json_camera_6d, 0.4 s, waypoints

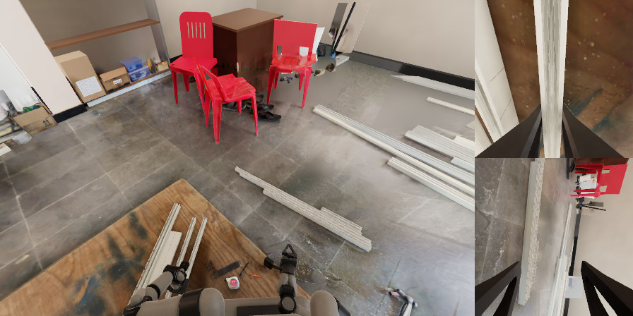R 248 457 1063, 21 -45 87, 5 -88 -47, 64. L -295 694 1142, 2 72 69, 98 12 -15, 18. Camera 1340, -3 -70 -71
{"right": {"position": [0.248, 0.457, 1.063], "rotation": [-0.977, -0.141, 0.158, 0.051, -0.880, -0.472], "gripper": 0.064}, "left": {"position": [-0.295, 0.694, 1.142], "rotation": [0.192, -0.679, 0.708, 0.981, 0.119, -0.152], "gripper": 0.018}}

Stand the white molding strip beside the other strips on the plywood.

{"right": {"position": [0.248, 0.456, 1.063], "rotation": [-0.978, -0.137, 0.159, 0.045, -0.876, -0.481], "gripper": 0.065}, "left": {"position": [-0.295, 0.686, 1.147], "rotation": [0.183, -0.695, 0.695, 0.983, 0.110, -0.148], "gripper": 0.000}}
